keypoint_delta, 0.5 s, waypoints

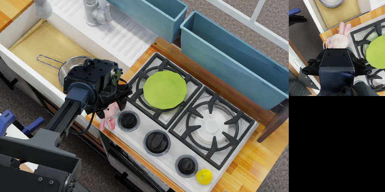R -70 697 258, -1 100 -3, 89 2 46, 36. Camera 753, 0 93 38, 100 0 0

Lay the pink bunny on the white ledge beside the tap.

R517500570535502548476499492
